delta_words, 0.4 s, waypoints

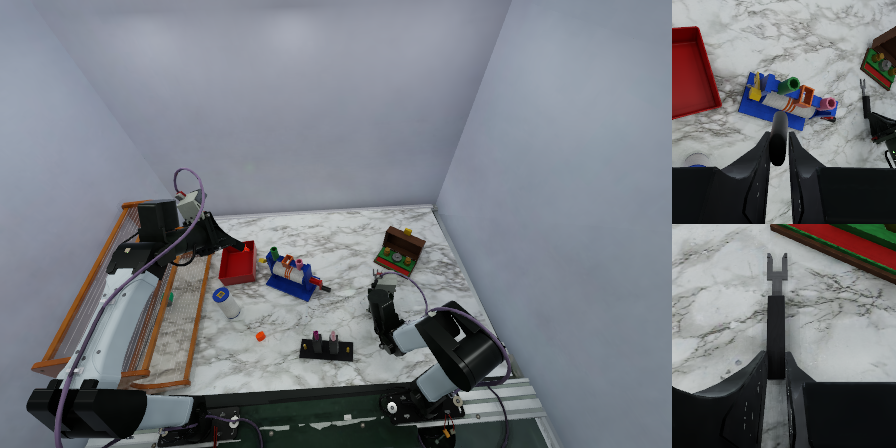R 128 850 447, 5 39 92, 100 1 -6, 15. L -308 569 466, 34 54 77, 90 -42 -11, 12. Camera 879, -1 74 68, 100 2 0

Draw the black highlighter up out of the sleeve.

R close 15 L left 37 up 31 near 15 tipaway 4 ccw 3 tipright 12 close 12
